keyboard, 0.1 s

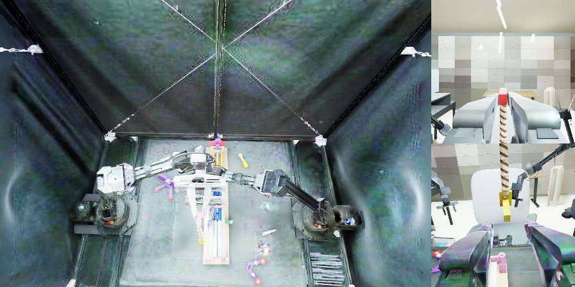R -30 997 151, -1 -11 -99, -100 0 1, 36. L -29 668 119, 0 -33 -94, -100 0 1, 9. Camera 1216, 2 89 45, 100 -2 0

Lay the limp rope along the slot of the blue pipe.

R> s4 k1 L> x9
